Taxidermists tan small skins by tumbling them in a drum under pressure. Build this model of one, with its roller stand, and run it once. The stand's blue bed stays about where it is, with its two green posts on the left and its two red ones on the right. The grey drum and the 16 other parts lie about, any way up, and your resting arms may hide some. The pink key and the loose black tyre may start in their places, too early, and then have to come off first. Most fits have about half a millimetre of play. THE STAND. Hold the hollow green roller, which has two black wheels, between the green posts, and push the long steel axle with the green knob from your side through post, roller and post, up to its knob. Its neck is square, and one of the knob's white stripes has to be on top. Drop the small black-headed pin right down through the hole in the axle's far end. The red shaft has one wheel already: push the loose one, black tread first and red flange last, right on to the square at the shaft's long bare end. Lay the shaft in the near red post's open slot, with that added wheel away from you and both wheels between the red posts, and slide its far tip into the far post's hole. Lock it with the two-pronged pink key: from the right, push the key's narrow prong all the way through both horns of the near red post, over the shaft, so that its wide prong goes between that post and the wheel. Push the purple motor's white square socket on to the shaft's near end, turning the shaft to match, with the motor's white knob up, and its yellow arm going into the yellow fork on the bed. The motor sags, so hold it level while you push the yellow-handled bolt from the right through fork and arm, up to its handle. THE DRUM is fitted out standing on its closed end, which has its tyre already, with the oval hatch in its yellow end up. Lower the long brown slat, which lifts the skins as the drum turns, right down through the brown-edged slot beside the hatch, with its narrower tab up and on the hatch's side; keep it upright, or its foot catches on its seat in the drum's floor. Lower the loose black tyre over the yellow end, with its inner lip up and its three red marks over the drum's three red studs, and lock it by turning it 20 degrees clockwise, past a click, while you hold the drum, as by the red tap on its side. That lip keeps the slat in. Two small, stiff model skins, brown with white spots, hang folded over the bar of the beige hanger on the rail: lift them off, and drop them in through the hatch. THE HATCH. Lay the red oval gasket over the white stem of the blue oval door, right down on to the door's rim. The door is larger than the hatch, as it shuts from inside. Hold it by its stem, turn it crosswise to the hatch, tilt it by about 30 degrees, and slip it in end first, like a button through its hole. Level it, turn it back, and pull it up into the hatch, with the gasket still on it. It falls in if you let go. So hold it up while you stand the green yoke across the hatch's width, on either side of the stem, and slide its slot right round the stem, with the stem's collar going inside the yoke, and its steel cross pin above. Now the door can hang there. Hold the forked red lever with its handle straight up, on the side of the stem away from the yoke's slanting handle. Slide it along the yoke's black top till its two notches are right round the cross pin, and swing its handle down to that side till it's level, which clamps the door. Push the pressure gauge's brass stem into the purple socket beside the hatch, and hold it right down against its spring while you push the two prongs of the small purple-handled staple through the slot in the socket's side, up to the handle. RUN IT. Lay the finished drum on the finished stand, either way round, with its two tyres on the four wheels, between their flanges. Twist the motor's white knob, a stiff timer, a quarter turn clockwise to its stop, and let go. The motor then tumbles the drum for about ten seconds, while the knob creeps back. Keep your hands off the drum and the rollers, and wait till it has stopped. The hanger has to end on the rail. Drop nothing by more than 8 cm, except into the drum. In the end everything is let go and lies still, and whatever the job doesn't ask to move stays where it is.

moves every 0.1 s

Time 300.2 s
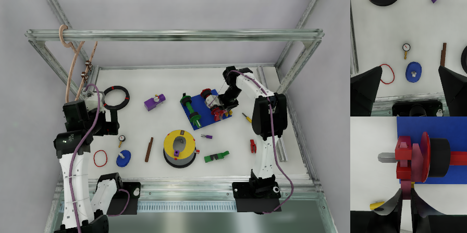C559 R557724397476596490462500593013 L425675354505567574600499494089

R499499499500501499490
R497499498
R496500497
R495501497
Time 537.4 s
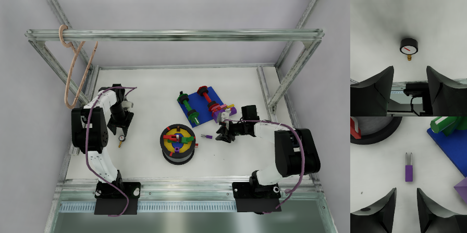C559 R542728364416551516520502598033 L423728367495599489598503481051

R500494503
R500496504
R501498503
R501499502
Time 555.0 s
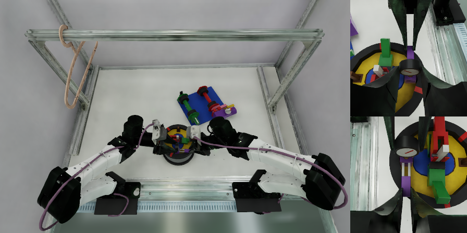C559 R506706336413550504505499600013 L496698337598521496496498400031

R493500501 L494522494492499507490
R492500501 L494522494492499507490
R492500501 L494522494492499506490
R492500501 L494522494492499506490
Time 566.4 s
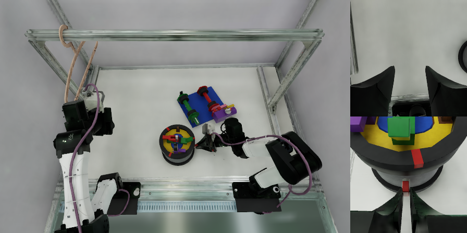C559 R515722348405531505507504600012 L425675354506567574600498494047

R477460505500503501500
R474456508502503503500
R471455510503503504500
R469452512504503505500
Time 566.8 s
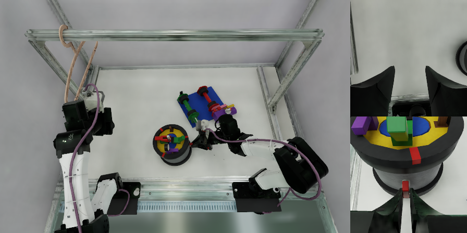C559 R509715348406533504506506600012 L425675354506567574600498494047

R466451513505504506500
R465451513506504506500
R463453513506504506500
R462455513506505506500
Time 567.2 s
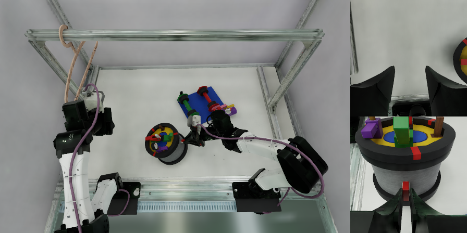C559 R500706348405532503505503600012 L425675354506567574600498494047

R460460513505505506500
R460467513504505505500
R460473511503504505500
R461478508502504504500
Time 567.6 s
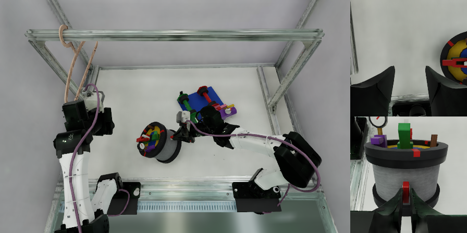C559 R488698349404529502502501600012 L425675354506567574600498494047

R472485507501504503490
R484491507501505502490
R493496508500506502490
R496496507500506502490
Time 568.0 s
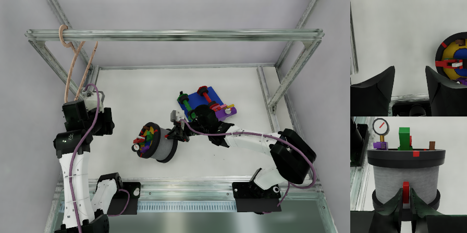C559 R484696349404528501501500600012 L425675354506567574600498494047

R496496507500506502490
R496496507500505502490
R496496506501504502490
R497497505502503502490
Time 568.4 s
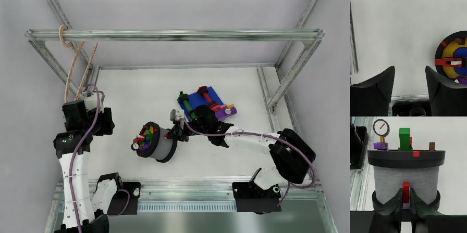C559 R483696350404527503504502600012 L425675354506567574600498494047

R498497504502503501490
R500498504
R501499504
R501499504
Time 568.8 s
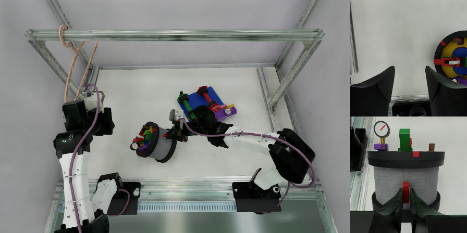C559 R482695350404527504505502600012 L425675354506567574600498494047

R501499504
R501499504
R501499504
R501499504
R501499503
R501499503
R501499503
R501499503
R501499503
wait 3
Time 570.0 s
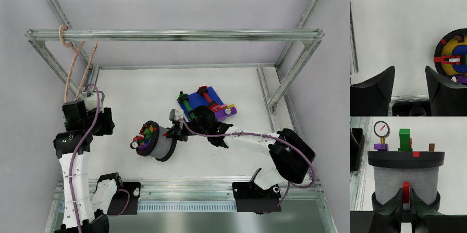C559 R482695350404527506506500600012 L425675354506567574600498494047

R500499498
R500499498
R500499498
R500499498
R500499498
R500499498
R500499498499499500507
hold
R500499498
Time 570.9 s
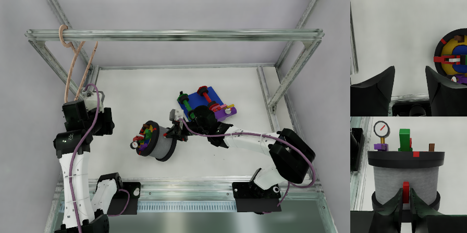C559 R482695350404527506506500600012 L425675354506567574600498494047

R500499498
R500499498
R494490501502500507500
R488481503505500513500
R485479503505500517500
R482476505504500519500
R483486502501500516500
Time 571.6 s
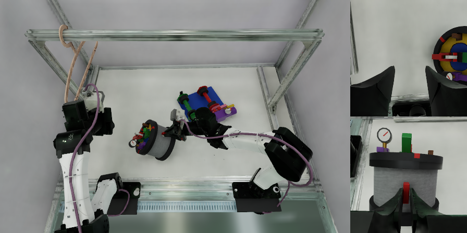C559 R480694352402518508507497600012 L425675354506567574600498494047

R485496498498499511500
R489498496498499508490
R492499496497499505490
R495500496497499503490
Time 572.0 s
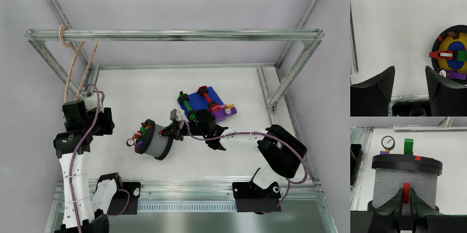C559 R478693352401512508508497600012 L425675354506567574600498494047

R496500496497499503490
R496500496497499502490
R496501496497499502490
R497501496497499502490
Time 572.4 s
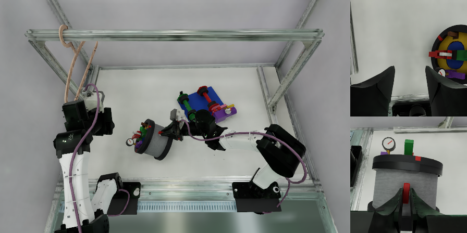C559 R477693352401510508508498600012 L425675354506567574600498494047

R498501496
R499501496
R500501496
R500501497
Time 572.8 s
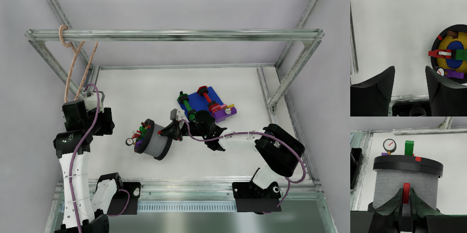C559 R477693352401509509509499600012 L425675354506567574600498494047

R500502497
R500502497
R500501497
R500502497
R500501498
R500501498
R500502498
R500501498
R500501498
R500501498
R500501498
R500501498
R500501498
R500501498
R500501498
R500501498
R500501498
R500501499
hold
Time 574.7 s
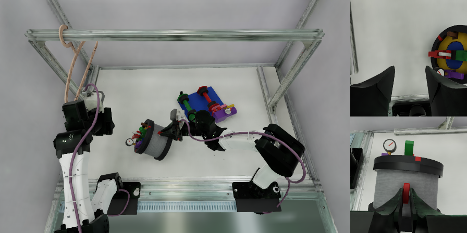C559 R477693352401509508508499600012 L425675354506567574600498494047

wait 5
R503507500497502493490
R505513500494504487490
R510514501491507480490
R514515502490510474490
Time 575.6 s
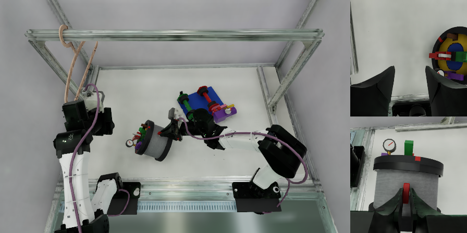C559 R477693351402516508509503600012 L425675354506567574600498494047

R519511505491512469490
R523508510493514467490
R525502516496514468490
R527495522500514470490
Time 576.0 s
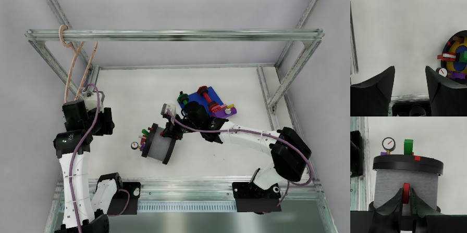C559 R479693351410542511518512598012 L425675354506567574600498494047

R525488529503513474490
R519480535507511479490
R505468541511508490490
R494456547516507499490
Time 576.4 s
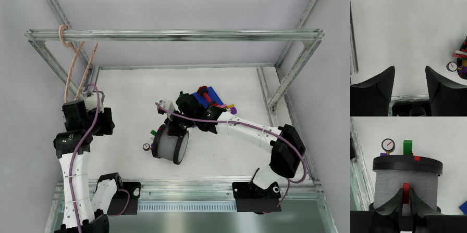C559 R485694354425565513528513595012 L425675354506567574600498494047

R493460541517505503490
R493463536517504506490
R495466531516503507490
R494466529516502507490
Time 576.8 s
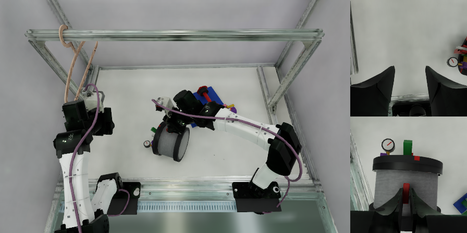C559 R485694356427567515530512595012 L425675354506567574600498494047

R493465529516502508490
R492465530516502509490
R492466528515502509490
R492471523513502508490
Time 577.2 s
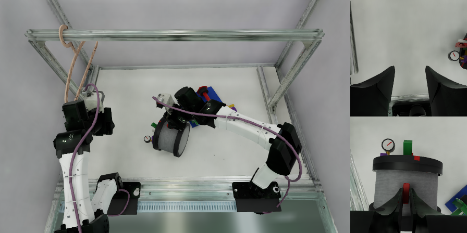C559 R485690361427565520531506595012 L425675354506567574600498494047

R491477514510501507490
R492483507506500506490
R493488502504499505490
R496490500502499504490
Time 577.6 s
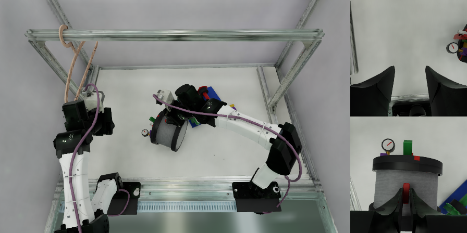C559 R483687364424561525532501595012 L425675354506567574600498494047

R497493499501499503490
R499494498
R500496498
R500496497
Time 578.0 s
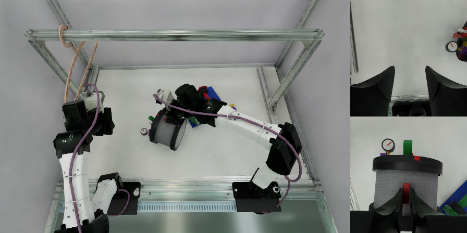C559 R483686364424559525532500595012 L425675354506567574600498494047

R501497497
R507494500499503499490
R513493504499506497490
R520491509498509496490
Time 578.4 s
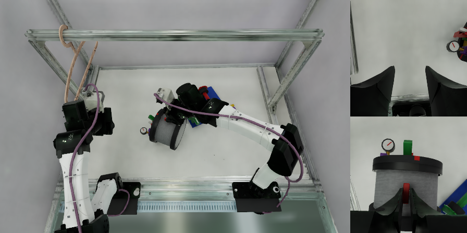C559 R483683364423558526532500595012 L425675354506567574600498494047

R526489514498512495490
R533489520498515495490
R537490523498517494490
R540491526498518494490
